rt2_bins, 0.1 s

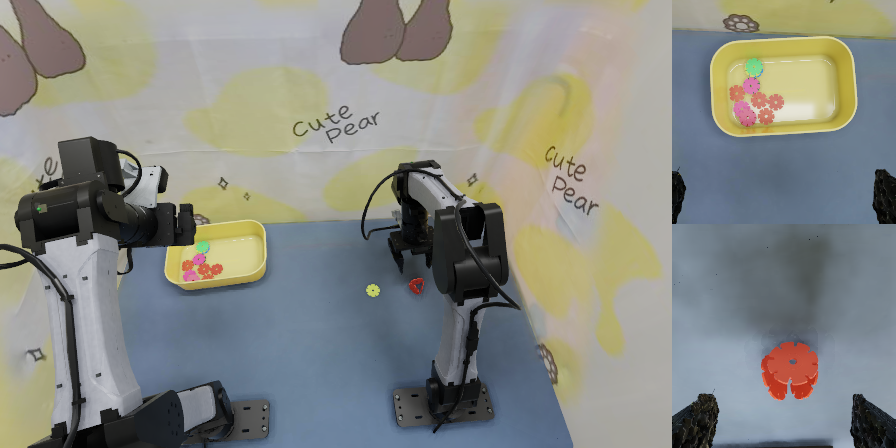R 296 -218 64, -36 -9 -93, 9 -99 6, 66. L 275 273 312, 49 0 -87, 1 -100 1, 94. Camera -89 -5 841, 56 -4 -83, -7 -100 0

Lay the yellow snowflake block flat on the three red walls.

0 126 138 125 130 117 129 95 128 128 128 128 128 128 0
